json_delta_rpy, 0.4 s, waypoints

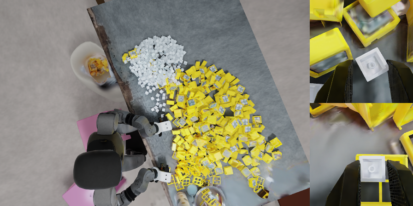R 266 -128 31, 68 -7 -73, -9 -100 1, 18. L 271 129 50, 66 17 -73, 25 -97 0, 24. Camera 197 158 1062, 0 9 -100, 100 1 0

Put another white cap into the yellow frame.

{"right": {"position": {"x": 1.5, "y": 1.6, "z": -8.0}, "rotation": {"roll": 0.2, "pitch": 0.0, "yaw": 0.1}, "grip": 0.14}, "left": {"position": {"x": -10.5, "y": -9.2, "z": -10.2}, "rotation": {"roll": -0.7, "pitch": -1.1, "yaw": -36.9}, "grip": 0.14}}
